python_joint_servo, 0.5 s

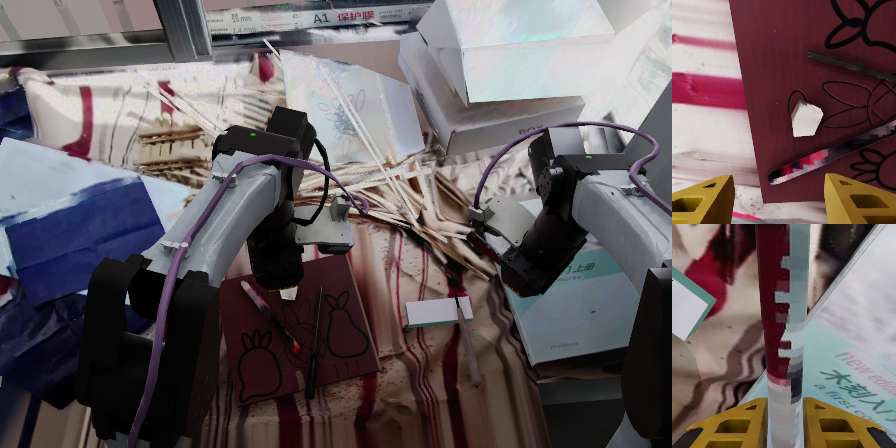R joints -3 106 72 -57 -3 -44, 328 -240 64, 0 6 -100, 66 -75 -5, 13. L joints -21 120 96 -67 0 62, 372 88 80, -1 0 -100, -99 -11 1, 42. Camera -4 42 864, 48 -4 -88, -8 -100 0
right.servo_j([-0.053, 1.846, 1.264, -0.995, -0.060, -0.776])
right.gripper.move(0.013)
left.servo_j([-0.365, 2.093, 1.682, -1.166, 0.007, 1.091])
left.gripper.move(0.042)

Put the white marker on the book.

right.servo_j([-0.228, 1.830, 1.256, -1.002, -0.003, -0.866])
right.gripper.move(0.000)
left.servo_j([-0.401, 2.046, 1.566, -1.094, 0.002, 1.094])
